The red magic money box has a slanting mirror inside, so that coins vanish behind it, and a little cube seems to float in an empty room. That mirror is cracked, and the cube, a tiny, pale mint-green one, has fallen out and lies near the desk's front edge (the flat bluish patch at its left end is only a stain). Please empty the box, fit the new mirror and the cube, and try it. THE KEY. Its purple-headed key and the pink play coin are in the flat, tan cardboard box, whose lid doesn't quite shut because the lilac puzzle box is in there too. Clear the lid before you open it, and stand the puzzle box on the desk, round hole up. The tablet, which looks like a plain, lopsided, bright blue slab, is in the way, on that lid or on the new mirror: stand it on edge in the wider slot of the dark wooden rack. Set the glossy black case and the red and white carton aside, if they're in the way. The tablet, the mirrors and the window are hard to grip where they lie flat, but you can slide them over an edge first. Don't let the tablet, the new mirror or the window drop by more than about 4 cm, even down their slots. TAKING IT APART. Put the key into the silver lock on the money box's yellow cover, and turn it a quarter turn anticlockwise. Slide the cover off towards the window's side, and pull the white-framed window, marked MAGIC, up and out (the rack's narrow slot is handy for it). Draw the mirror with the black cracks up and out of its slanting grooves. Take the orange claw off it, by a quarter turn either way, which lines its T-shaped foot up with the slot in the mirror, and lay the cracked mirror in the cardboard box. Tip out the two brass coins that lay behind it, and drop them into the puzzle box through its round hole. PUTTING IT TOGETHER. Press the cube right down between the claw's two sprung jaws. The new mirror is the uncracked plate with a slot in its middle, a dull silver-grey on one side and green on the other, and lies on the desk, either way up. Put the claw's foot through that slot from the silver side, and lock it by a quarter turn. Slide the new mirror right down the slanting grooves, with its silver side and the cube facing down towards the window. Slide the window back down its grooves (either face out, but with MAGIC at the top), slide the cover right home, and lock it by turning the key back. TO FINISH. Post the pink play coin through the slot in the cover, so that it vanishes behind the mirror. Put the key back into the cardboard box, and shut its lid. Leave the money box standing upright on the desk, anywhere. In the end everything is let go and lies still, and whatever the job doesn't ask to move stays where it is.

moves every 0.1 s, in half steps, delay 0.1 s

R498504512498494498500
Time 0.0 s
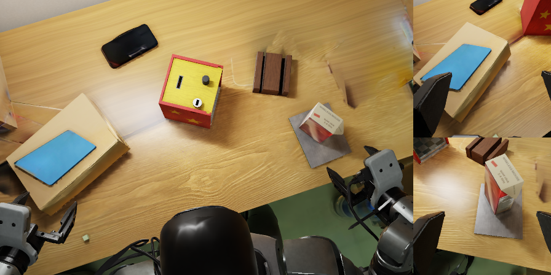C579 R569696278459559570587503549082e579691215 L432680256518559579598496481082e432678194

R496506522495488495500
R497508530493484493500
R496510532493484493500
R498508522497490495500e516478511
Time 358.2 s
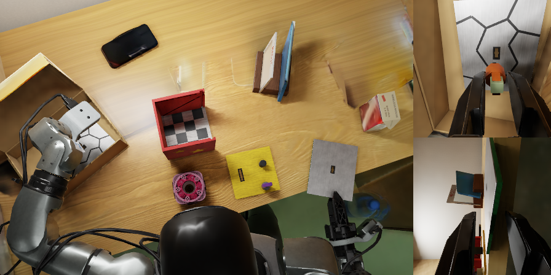C579 R575735263487500599501600500024e562698202 L427720287494599510572511432017e429670241

R491500515
R494500509
R497500506
R497500506500498500476
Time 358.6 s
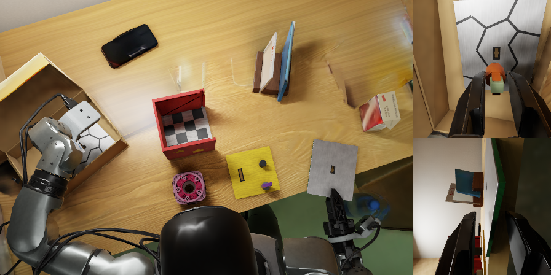C579 R574735265486500599501600500024e562698202 L427720287494599510572511432017e429670241

R497500504500498500476
R497500504500498502489
R497500504
R497500504
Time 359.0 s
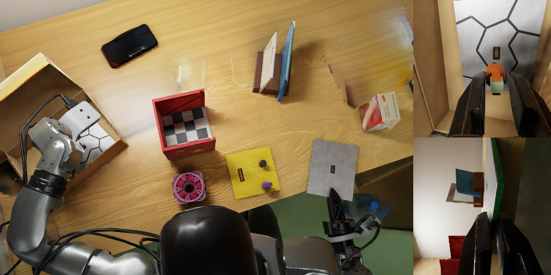C579 R574735265486500599500600500004e562698202 L427720287494599510572511432017e429670241

R497500504
R498470502
R498440502
R497446506
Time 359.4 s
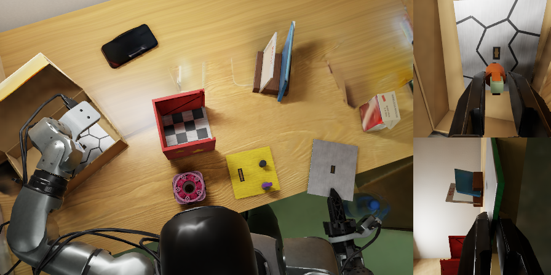C579 R574733264486503599501600497004e562697201 L427720287494599510572511432017e429670241

R496466511508498501497
R499490508
R499494504
R499496504
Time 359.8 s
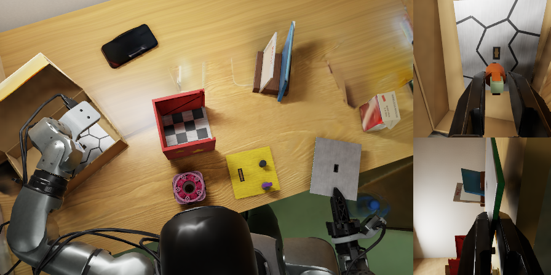C579 R574729265485501599501600499004e561695198 L427720287494599510572511432017e429670241

R499496504
R499496504
R499496504
R499496504
R499496504
R499496504
R499496504
R500496502
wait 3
R499490508505498483497
R497482516508496467497
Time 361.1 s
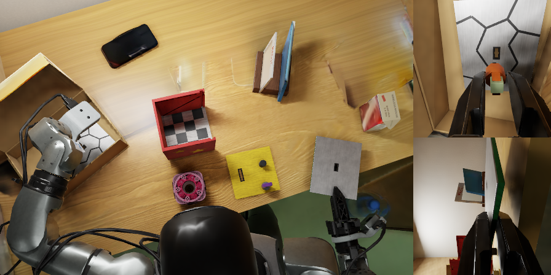C579 R574728265485500599501600500004e561695198 L427720287494599510572511432017e429670241

R496476520512494455497
R498478520510494453497
R498478520510494453497
R498476522512494453497
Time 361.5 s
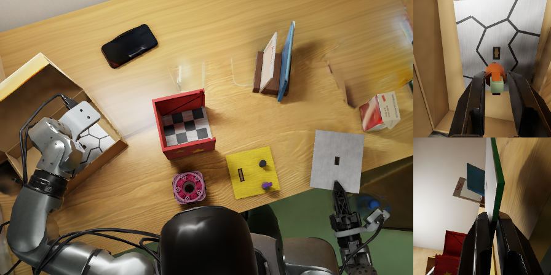C579 R574724269482497598524597507004e560695198 L427720287494599510572511432017e429670241

R496476522513494451497
R496474524513494451497
R496472524513494451497
R498474524513496451497
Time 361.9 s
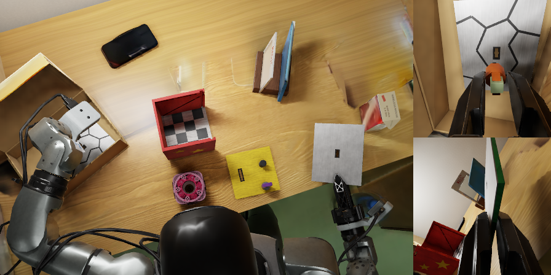C579 R573719273477495597552584516004e560696198 L427720287494599510572511432017e429670241

R497484516508498467497
R497482516508498467497
R496478520509496463497
R497482516507498471497
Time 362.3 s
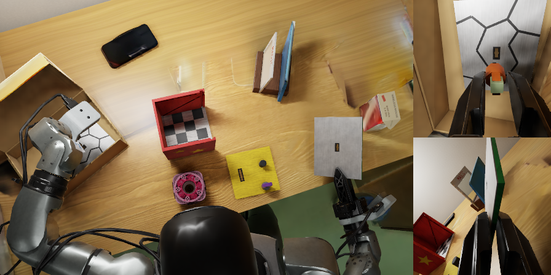C579 R572716276474495596568570522004e560696198 L427720287494599510572511432017e429670241

R497482518510496469497
R496478520511496463497
R497482516508498469497
R497480516510498467497
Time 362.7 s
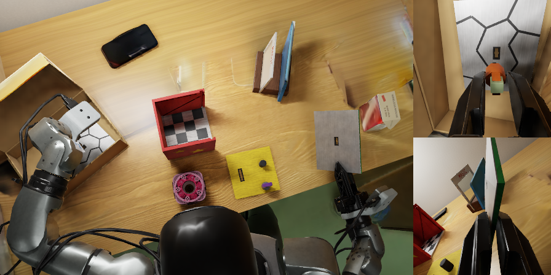C579 R572713278471496596579556526004e560697199 L427720287494599510572511432017e429670241

R495476519511496463497
R495480517510496469497e513496504
R495476519510496465497 L508490512511510504490
R492474521511496461497 L516482523521522508490
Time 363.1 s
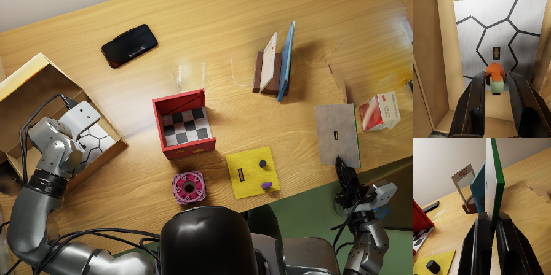C579 R571710281469496595586542530004e561697200 L427720287494599511572512431017e429670241

R490470525514496454497 L525476533529530509490
R487468526515496452497 L530474536533532510490
R489466528515496452497 L531474534533532510490
R487466528515494452497 L533472532533532510490
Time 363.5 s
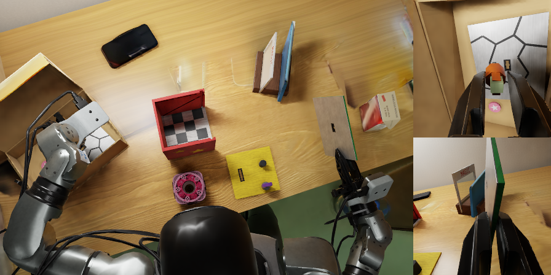C579 R569705284465498594592517535004e564697201 L431717292491596528559528424017e428669238

R483464529517494452497 L533470532535532510490
R481464529517494452497 L535470533535532510490
R479466527516494458497 L532472528531528510490
R479470525514494466497 L529476521525524507490
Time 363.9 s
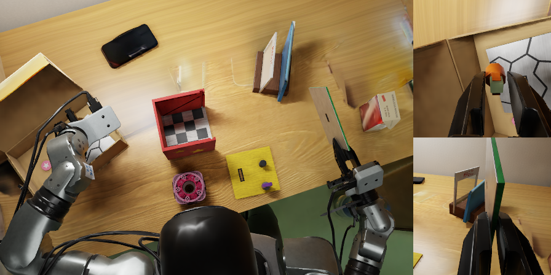C579 R566700289460501592591489540004e566697204 L436713297492588547542546422017e427669234

R480472523513494470497 L523478518523520506490
R485478518510496477497 L518482515517514505490
R483480515510494479497 L516484513515512505490
R479480517509494481497 L512484512515512505490
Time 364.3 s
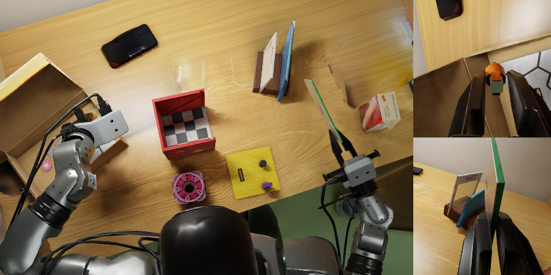C579 R563697292457503590587473542004e569697206 L439710300495582558532556423017e426669232

R474478520509494481497 L514484511517514505490
R472478519509494481497 L514482513517514507490
R475482516509494483497 L514484511515512507490
R475484516508494487497 L512486510513510504490
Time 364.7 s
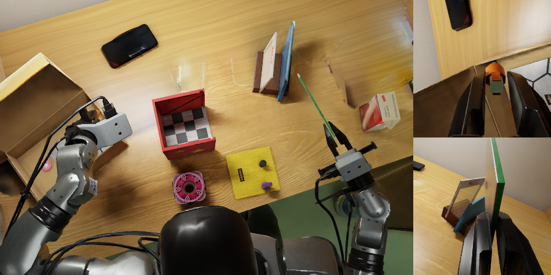C579 R559694295454504588581462544004e571697209 L442708302498576565523564427017e426669231

R471484515508494489497 L509488506511508504490
R467484514508494489497e515494517 L509488506511508504490
R467484514506494491497e515494517 L509488506511508504490
R467484514506492491497 L509488508511508504490
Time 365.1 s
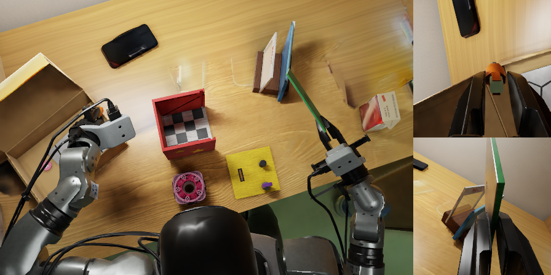C579 R555693297451505587577456546004e572697211 L444707302499572569520568429017e426669230

R467484514507492493497 L509488508511508504490
R467484514508494491497 L509488508511508504490
R472486511507494493497 L509490506510506502490
R472488511505494495497 L506492503506504501490
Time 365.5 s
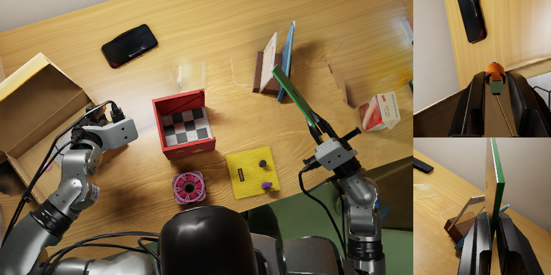C579 R549691299447505584573452549004e574697215 L446705303502568573515572433017e426669230

R470488511505494497497 L502494502
R466486510504494499497 L500496502
R466486510504494499497 L498496502
R466488510504494499497 L498496500
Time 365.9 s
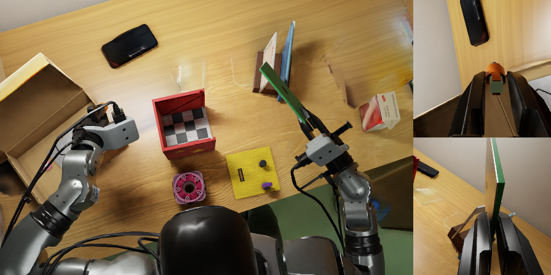C579 R543690301443505582571452552004e575697218 L446705303502567574514573433017e426669230

R464488510504492499497
R464488510504492499497 L498496502
R464486510504492499497
R476488508
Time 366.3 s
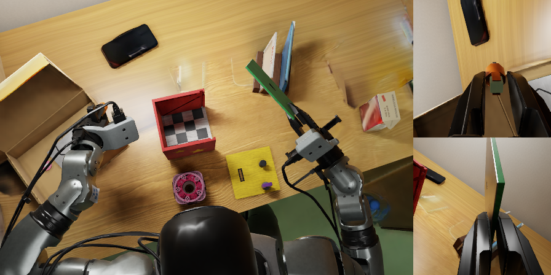C579 R537689302439505579568452555004e576698222 L446705303502567574514573433017e426669230

R477490506504496501497
R472488507504496503497e506496521
R466486508504494503497e507496528
R464486508501494504497
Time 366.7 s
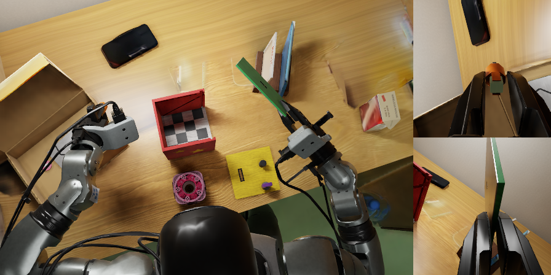C579 R533688304437505577567452557004e576698225 L446704304502567574514573434017e426669230

R464486508501494506497
R462486507501494504497
R464488508501492504497
R464488508503492505497
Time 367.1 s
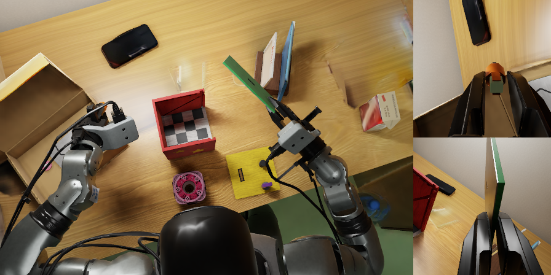C579 R528687305434504575566455560004e576699229 L446704304502567574514574434017e426669230

R477490506504496503497
R477490506501498504497
R473488505501496504497
R464482506501494506497
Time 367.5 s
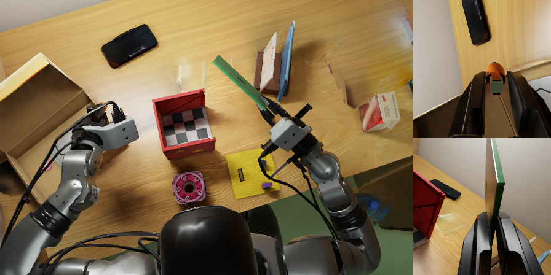C579 R524687305432504573565457563004e575699233 L446704304502567574514573434017e426669229

R464484506501494508497
R464486506501494508497e494498532
R464486506501494508497e494498532
R464488508499494506497
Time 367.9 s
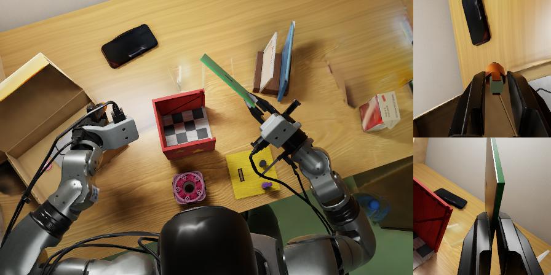C579 R518686306429502570564461566004e573700237 L446704304502567574514573434017e426669229

R464486508499494508497
R477488506501496504497
R477488504501498506497
R473486505501498506497
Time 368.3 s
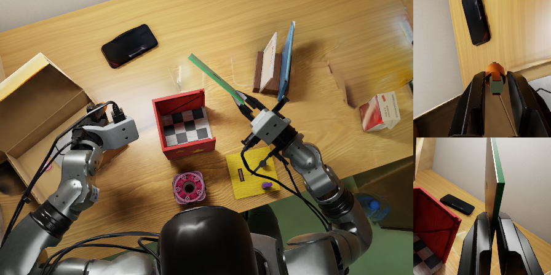C579 R512685307426502567563466570004e572701242 L446704304502567574514573434017e426669229

R464482506501496508497
R464484506499494508497
R464484506499494508497
R464484506499496508497
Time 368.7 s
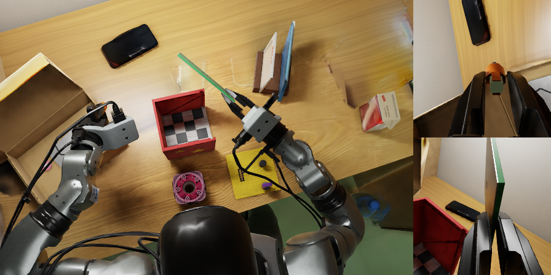C579 R507684307424500565562470572004e569702245 L446704304502567574514573434017e426669229

R464484506499496508497
R466484506499496506497e485496530
R477486506e492494523
R477486504501496504497
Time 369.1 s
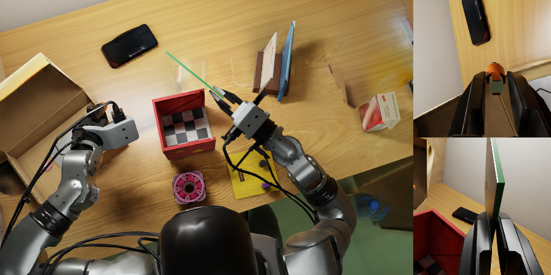C579 R501683308422499563561475575004e565702250 L446704304502567574514573434017e426669229

R477484504501498506497
R473480503501496506497
R475482504501498506497
R477482504501498504497
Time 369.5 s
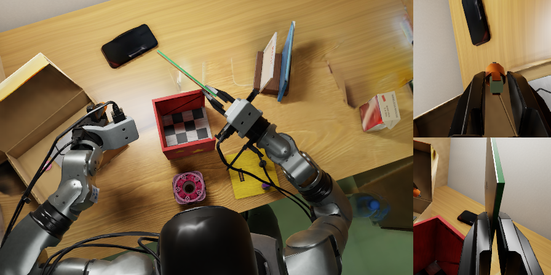C579 R497683308421499561560479577004e563702252 L446704304502567574514573434017e426669229

R479484502501498504497
R481482503
R483482503503498505497
R483482503503498505497
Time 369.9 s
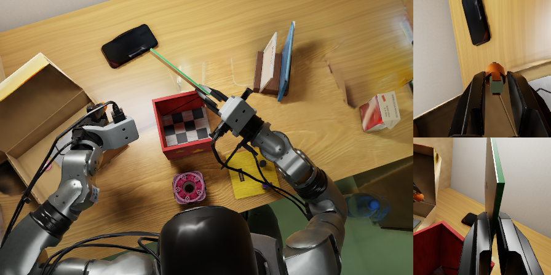C579 R495682309420499560559481578004e561703254 L446704304502567574514573434017e426669229

R483482503503498505497
R484480501503498505497
R487482502
R487482502
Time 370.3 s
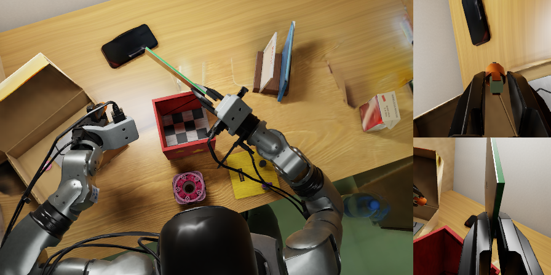C579 R493682309419498559559484579004e560703255 L446704304502567574514573434017e426669229

R487482504506500503497
R485480503505498505497
R487482502505498505497
R487478502505498505497
